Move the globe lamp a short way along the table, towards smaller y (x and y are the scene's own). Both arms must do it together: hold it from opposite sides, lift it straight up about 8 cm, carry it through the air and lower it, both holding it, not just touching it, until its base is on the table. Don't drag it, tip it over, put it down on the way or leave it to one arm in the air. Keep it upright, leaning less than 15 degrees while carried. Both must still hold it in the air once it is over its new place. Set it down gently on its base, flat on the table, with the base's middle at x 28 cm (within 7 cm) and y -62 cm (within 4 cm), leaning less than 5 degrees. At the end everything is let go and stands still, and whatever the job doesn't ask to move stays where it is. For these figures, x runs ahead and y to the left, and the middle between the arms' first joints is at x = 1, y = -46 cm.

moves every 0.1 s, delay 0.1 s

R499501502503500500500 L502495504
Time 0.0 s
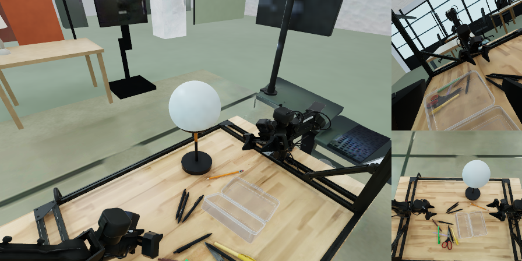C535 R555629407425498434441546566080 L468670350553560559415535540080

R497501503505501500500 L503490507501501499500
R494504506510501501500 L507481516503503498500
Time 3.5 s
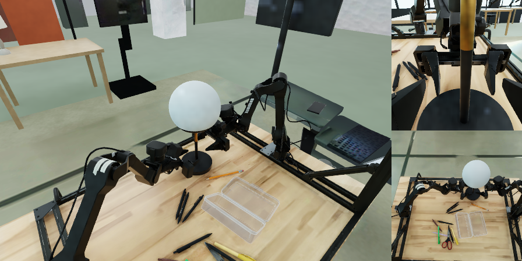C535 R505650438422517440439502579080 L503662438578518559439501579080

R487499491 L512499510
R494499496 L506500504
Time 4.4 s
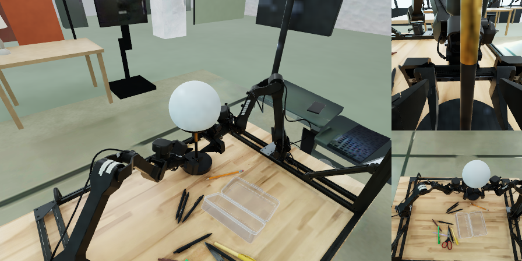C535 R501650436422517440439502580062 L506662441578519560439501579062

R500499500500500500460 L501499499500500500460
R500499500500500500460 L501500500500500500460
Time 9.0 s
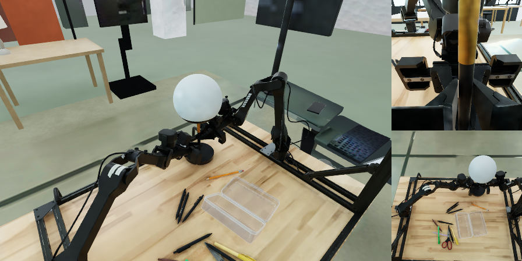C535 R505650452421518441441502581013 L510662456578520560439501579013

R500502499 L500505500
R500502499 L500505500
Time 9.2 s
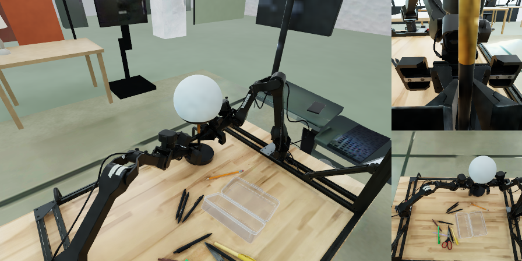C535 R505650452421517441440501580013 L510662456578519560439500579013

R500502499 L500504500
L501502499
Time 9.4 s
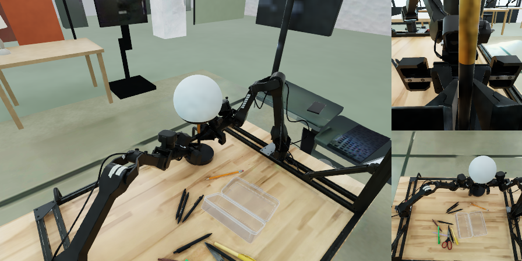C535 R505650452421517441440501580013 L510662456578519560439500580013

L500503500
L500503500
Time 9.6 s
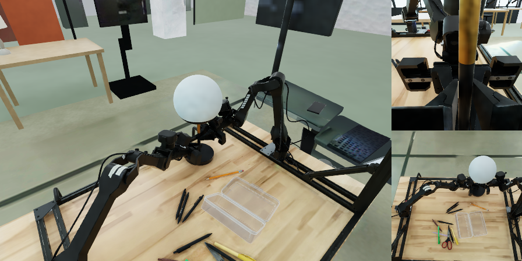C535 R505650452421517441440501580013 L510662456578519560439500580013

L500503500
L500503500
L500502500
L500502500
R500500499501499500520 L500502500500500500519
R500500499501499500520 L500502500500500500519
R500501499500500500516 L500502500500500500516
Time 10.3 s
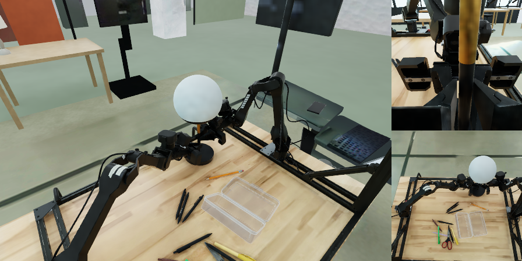C535 R505651451422518440440500580029 L510661456578518560439499579028

L500505499
L500505499
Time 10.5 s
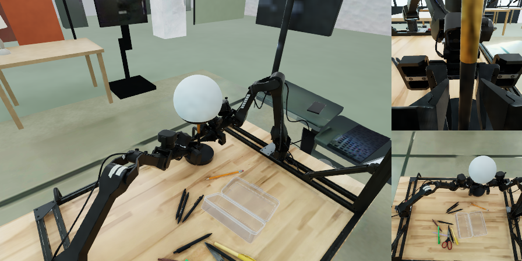C535 R505650451421517441440500580031 L510661456578518560439499579031

L500504499
L500504499
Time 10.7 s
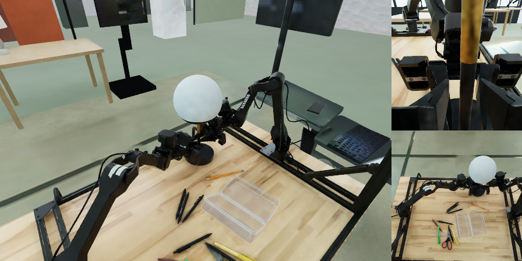C535 R505650451421517441440500580031 L510661456578518560439499579031

R506499504500500500521 L495504495499500501521
R511498508500500500521 L490502491499500501521
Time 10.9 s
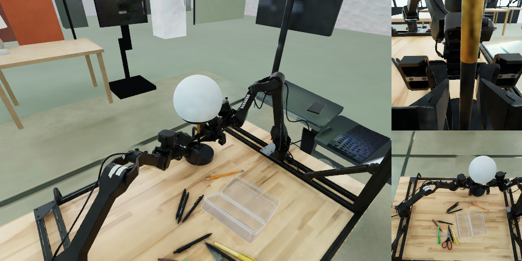C535 R505650451421517441440501580038 L509661455578518560439499579038

R519496514500500500533 L482500485499500500532
R524495517500500501522 L476497482500500500521
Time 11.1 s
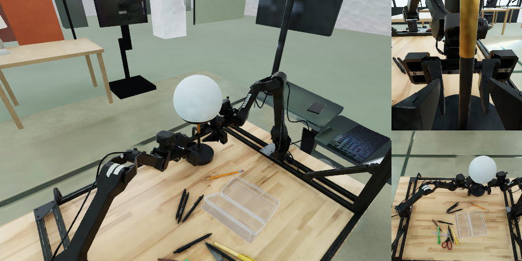C535 R508650454421517441440501580058 L506661453578519560439499579058

R526495520500500501521 L474497479500500500520
R526495520500499500511 L474496479499500500510
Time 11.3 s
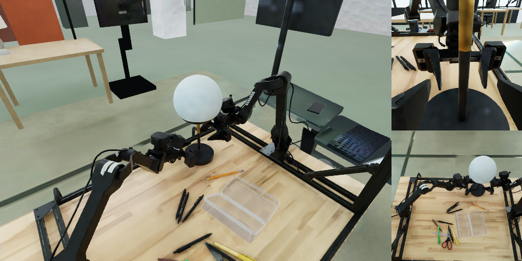C535 R514649458421516441440501580074 L500660449578518560439499579073

R521495516500500500506 L479497483499500500506
R515495512 L485499487
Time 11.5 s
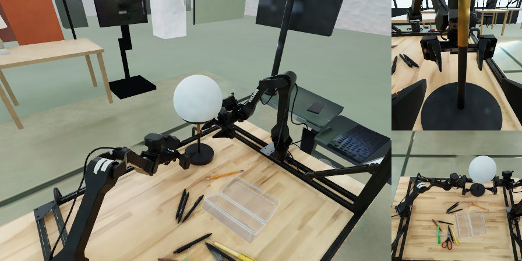C535 R519648462421517440440501580079 L496658446578518560439500579078

R507497505 L492501494
R502499502 L498501497
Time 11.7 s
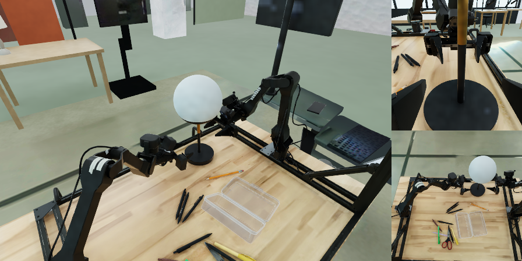C535 R520647463421516441440501580079 L494658444578518561439500579079

hold
hold
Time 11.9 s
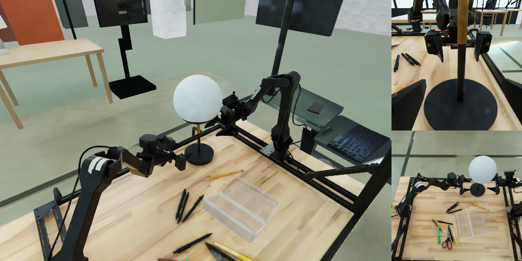C535 R520647463421516441440501580079 L494658444578518561439500579079

L500502499
hold
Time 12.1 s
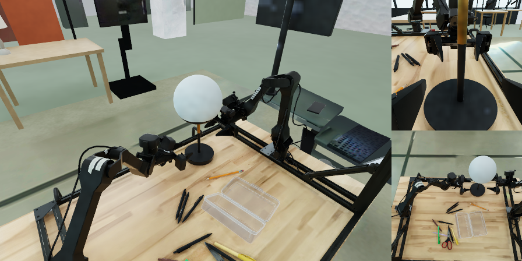C535 R520647463421516441440501580079 L494658444578518560439500579079

L501502499
hold
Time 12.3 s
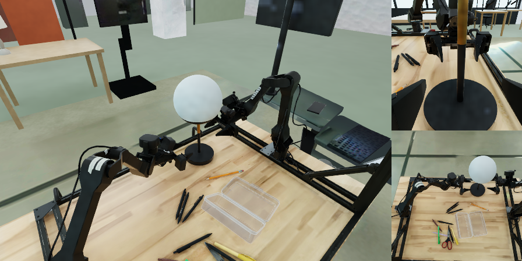C535 R520647463421516441440500580079 L494658444578518560439500579079

hold
hold
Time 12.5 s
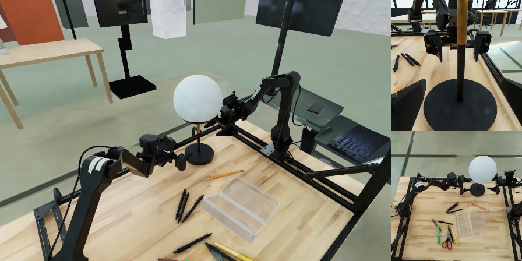C535 R520647463421516441440500580079 L494658444578518560439500579079

hold
hold
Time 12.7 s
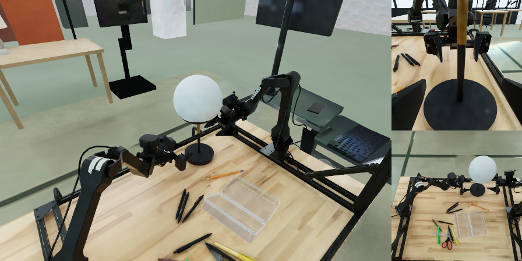C535 R520647463421516441440500580079 L494658444578518560439500579079

hold
hold
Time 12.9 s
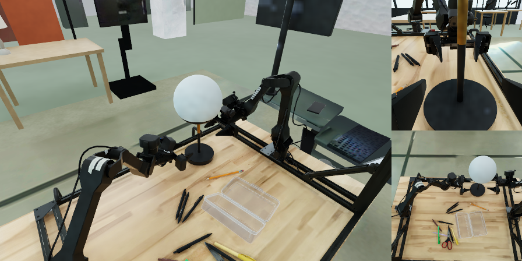C535 R520647463421516441440500580079 L494658444578518560439500579079

hold
hold
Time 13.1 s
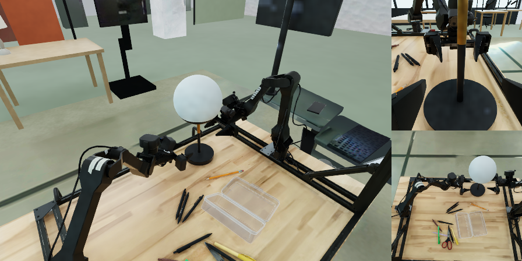C535 R520647463421516441440500580079 L494658444578518560439500579079

done
